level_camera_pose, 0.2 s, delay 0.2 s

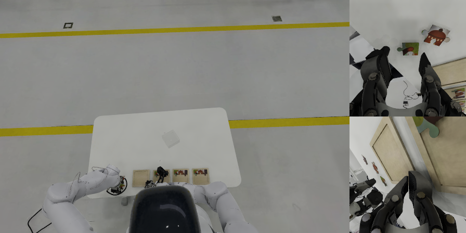R -195 1433 324, -57 73 38, 61 68 -40, 0. L -361 1411 303, -1 100 -2, 40 2 92, 44. Camera 1445, -1 87 50, 100 1 0
R451858331443573538561568460000 L410853326499600498540502592044

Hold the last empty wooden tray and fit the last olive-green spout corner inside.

L410853326499600498541502591043
